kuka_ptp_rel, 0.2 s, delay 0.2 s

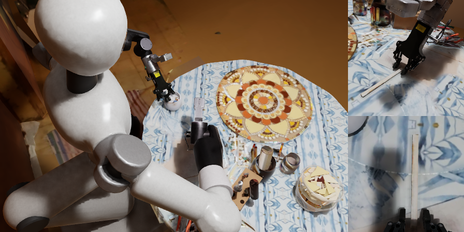R joints 54 45 -91 -104 70 41 -14, 369 -55 17, 27 39 -88, 82 -58 0, 25. L joints -29 56 57 -84 -39 3 -59, 340 137 73, -1 -86 -52, -97 -13 22, 5. Camera -46 -569 1208, 27 46 -85, 86 -51 0

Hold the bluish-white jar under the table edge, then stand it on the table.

R: PTP_REL {A1 0.16, A2 0.15, A3 0.15, A4 -0.24, A5 0.13, A6 0.15, A7 -0.08}
R: GRIP(25.6)
L: PTP_REL {A1 -0.01, A2 0.04, A3 0.01, A4 -0.11, A5 -0.02, A6 0.03, A7 0.00}
L: GRIP(0.0)
